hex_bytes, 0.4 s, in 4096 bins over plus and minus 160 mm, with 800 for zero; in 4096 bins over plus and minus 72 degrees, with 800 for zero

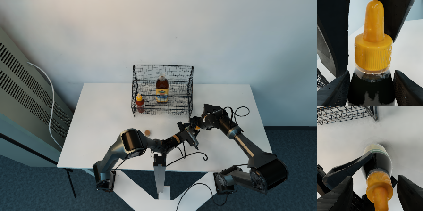R 196 854 411, -20 93 30, 97 24 -11, 50. L 191 906 419, 79 18 58, 51 32 -80, 49. Camera 1010, -1 85 53, 100 1 0

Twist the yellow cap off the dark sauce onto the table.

8008008007FB7FB7FD7E8800800800800800800F1E
